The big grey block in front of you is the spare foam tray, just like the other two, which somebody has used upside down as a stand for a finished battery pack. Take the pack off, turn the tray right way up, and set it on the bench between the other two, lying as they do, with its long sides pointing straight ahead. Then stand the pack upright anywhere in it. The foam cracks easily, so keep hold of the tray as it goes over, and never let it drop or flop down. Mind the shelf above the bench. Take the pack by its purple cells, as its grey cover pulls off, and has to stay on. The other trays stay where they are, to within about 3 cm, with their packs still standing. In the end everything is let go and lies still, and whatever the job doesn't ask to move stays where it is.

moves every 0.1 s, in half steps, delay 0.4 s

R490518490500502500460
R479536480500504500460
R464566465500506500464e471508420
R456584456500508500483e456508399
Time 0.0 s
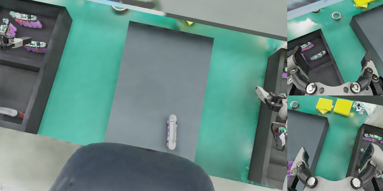C578 R590675298495557582600501505121e585691184 L400672339548558566581498442121e371676231

R447604444496508501494
R439608444497510503500
R436610440497510503500
R434608440499508504500
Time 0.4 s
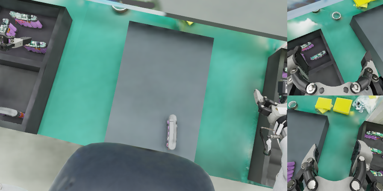C578 R584685293500555584600499500073e578693173 L400672339548558566581498442121e371676231

R433604435499506504500
R428600430497504505500
R425584426497498505500
R423572425497492505500
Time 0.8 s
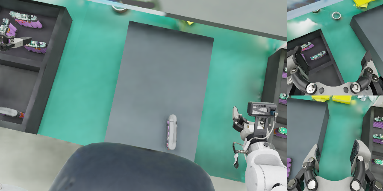C578 R574705283507554584600498493073e563692153 L400672339548558566581498442121e371676231

R424558422498486502500
R424546420498484502500
R423534418498480502500
R419524417498476502500
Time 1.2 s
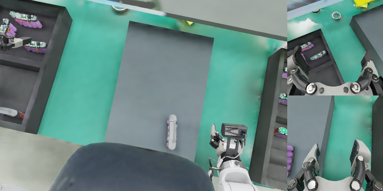C578 R557721268504552585600499496073e550679135 L400672339548558566581498442121e371676231

R426520422498476500500
R432518429500478500500
R450514447498484500500
R465512462497490503500
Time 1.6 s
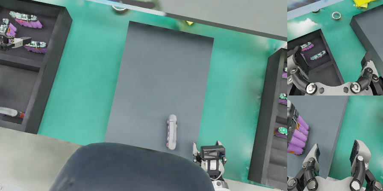C578 R544726255493551586600499508073e549667126 L400672339548558566581498442121e371676231

R484504483
R494504493
hold
hold
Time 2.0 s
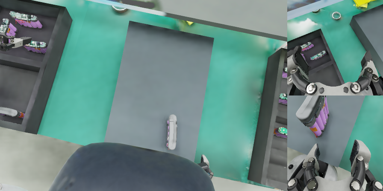C578 R533728244483550585598500520073e551657122 L400672339548558566581498442121e371676231

R478504505500502498500
R457508511498506498500
R439508521498510502500
R434508528498512502500
R449510538498514502500
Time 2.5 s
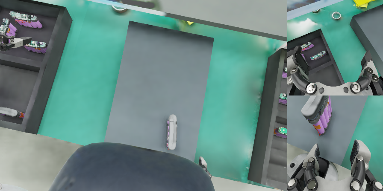C578 R531729244483551584598499520073e549657122 L400672339548558566581498442121e371676231

R464508544497514503500
R482508549496514501500
R493506553498514500500
R497506546498512500500
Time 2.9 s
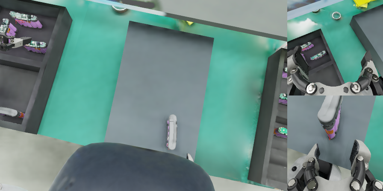C578 R520731248490553584599499512073e541664124 L400672339548558566581498442121e371676231

R498504539498510502500
R499502523500506502500
R500498510
hold
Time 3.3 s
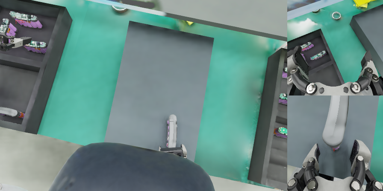C578 R518734257498556583600499504073e533672129 L400672339548558566581498442121e371676231

hold
R500500502500500500460
R500500502500500500460
R500500500500500500460
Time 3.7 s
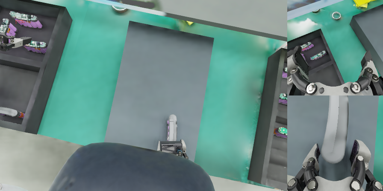C578 R518734260499556583600500501073e530675131 L400672339548558566581498442121e371676231

R500500500500500500460
R500500500500500500471
R500502500498500500477
R500500500498500500477
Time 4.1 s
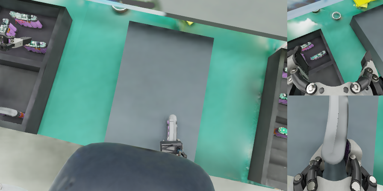C578 R518734260499556583600500501026e530676132 L400672339548558566581498442121e371676231

R500500500500500500477
hold
hold
hold
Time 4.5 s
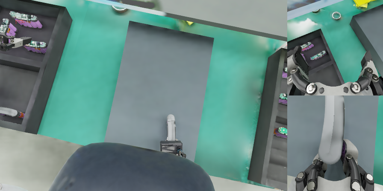C578 R518734260499557582600500501024e530676132 L400672339548558566581498442121e371676231

hold
R509480504
R519458512
R551454538502504500490
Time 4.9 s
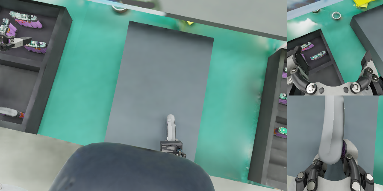C578 R518734260499556583600500501024e530676132 L400672339548558566581498442121e371676231

R578464561504506499490
R601474579505508497490
R609480587507508496490
R613484590507508496490
R613486588505508497490
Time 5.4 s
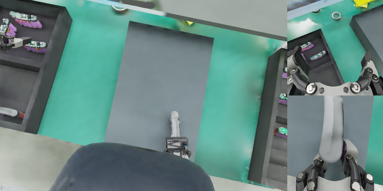C578 R526730265499559581600501500023e532680136 L400672339548558566581498442121e371676231

R613484588506508499490
R613482588506506499490
R613482586503506497490
R613482586503508497490
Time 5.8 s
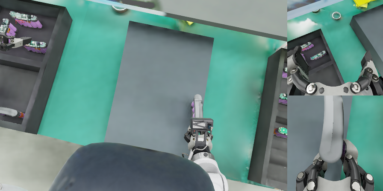C578 R547729281503558581600500496023e537693150 L400672339548558566581498442121e371676231

R611482589505508497490
R611484587505508497490
R610486585503506497490
R610488585504506499490
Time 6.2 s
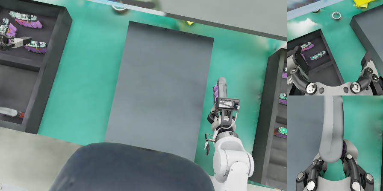C578 R568729297506558581600501492023e546702169 L400672339548558566581498442121e371676231

R601508581504506499490
R591528573503506497490
R560558553
R535574538
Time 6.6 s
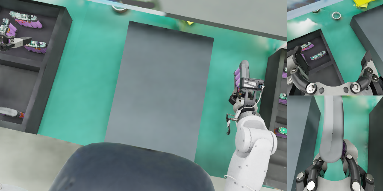C578 R592730315510558581599500487023e557704188 L400672339548558566581498442121e371676231

R511588524
R506590517
R501572514
R501554512
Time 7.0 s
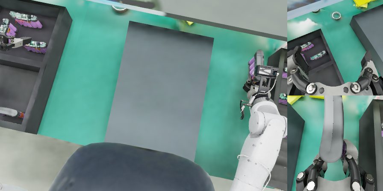C578 R603742324513557581599499485023e563702199 L400672339548558566581498442121e371676231

R501530514
R500518510
R500506510
R497504507
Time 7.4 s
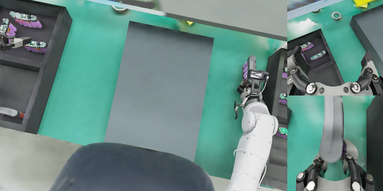C578 R604759325513558581599499485023e564701204 L400672339548558566581498442121e371676231

R497506505
R497506503
R497504503
R496504501
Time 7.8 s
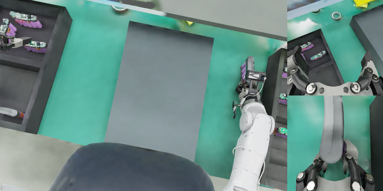C578 R604762326513557581599499485023e564700206 L400672339548558566581498442121e371676231

R496504499
R496504499
R496502499
R496502499
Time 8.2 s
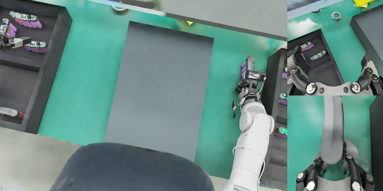C578 R604762327513556582599499485023e564700207 L400672339548558566581498442121e371676231

R496502499
R496502499
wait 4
R499498494500502502525 L513518493498508502460
R497494488500502502525 L526534488495516505460
R499478467500502500520 L546562478490526508460e475474489
R503458454502502500505 L557580471488534513460e470464492
R492450444500508508500 L562598464485540517471
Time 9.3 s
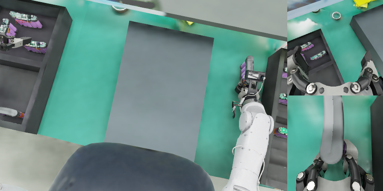C578 R603763326513557581599500485027e564700205 L401672339549559565580499440108e370675231

R485448438497514515500 L568600465485542515487
R470454453494520528500 L571596467487544515500
R462466465488528539500 L571596467487544515500e500482539
R459468482489530543500 L571596468487542515500e506486546
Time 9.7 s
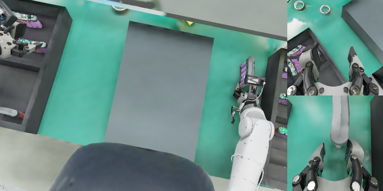C578 R601758317512559579598503483047e560703197 L412687333557567547563500423051e367671231

R459470488491530543500 L568598465488542519500
R461472492490532541500 L573594466487542517500
R460470494490532541500 L575592468486542513500
R460472494489530543500 L566588472488538513500e501418590
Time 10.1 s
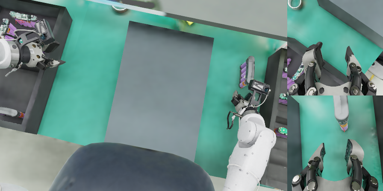C578 R592753308509570571590525464047e552705192 L426707326560577521536498407049e368669239

R461472492489530543500 L547596472490536519500e516420595
R462478494490532541500 L542596475491532516500e537446586
R460484494488532541500 L539592479493530516500e552466579
R460498494490526537500 L534580485495524513500
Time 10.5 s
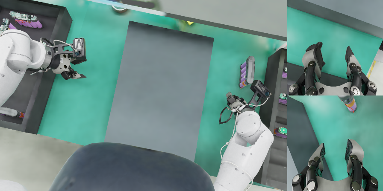C578 R582750304499579561568545442047e544705196 L441725320556583499509492401049e373665252

R465508497492522530500e489498504 L534570487496518509500
R475514497494516522500e497500497 L525554491497512505500
R487512497496510511500 L519536492497510503500e536496527
R500504498499506504500 L506516499e520492516
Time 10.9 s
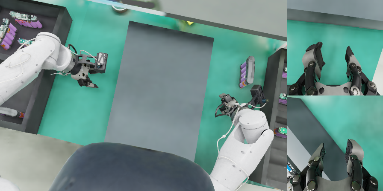C578 R573749301487583554539554425047e539705200 L450743316547587484490487401049e380657266

R504498501 L500504502
R511498502
R509498502
R509496502
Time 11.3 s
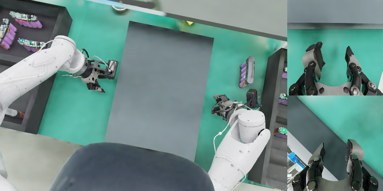C578 R567752301481583552526555421047e537705200 L454751314543587478483484403049e387658271

R509496502
R509496502
R507496503
R504496501
hold
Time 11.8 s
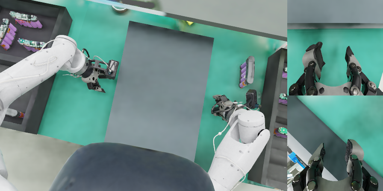C578 R568752300482583552526555421047e537705200 L454751314543588479483485403049e388657272

hold
hold
hold
R490500502 L510500498
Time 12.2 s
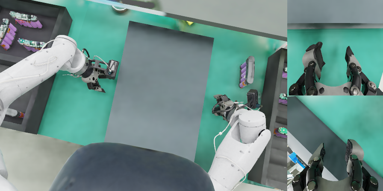C578 R569751301482583553526556421047e537705200 L454751314543588479483485403049e388657272

R480500504 L520500496
R474502503 L523500495
R474502503 L522500495
R478502503 L518500496e509482514
R482502502e502502491 L515498495e510476516
R486502501e504502491 L507498496
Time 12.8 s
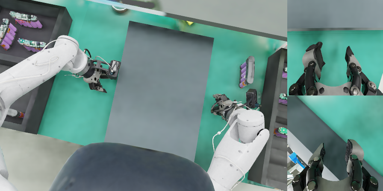C578 R566751301482583553526556421047e536705200 L457751314543588479483485403049e389657273

R489502498 L510500498
R488500501 L512500497
R488502501 L510500498
R490502500 L504500499e504486507
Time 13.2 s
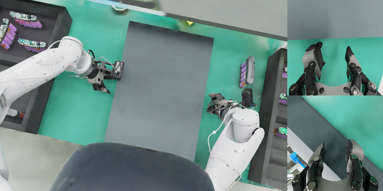C578 R563751302482583553525556421047e534705200 L460751313543588479483485403049e390655275

R494502499 Le504486507
R496502501
hold
R496502499
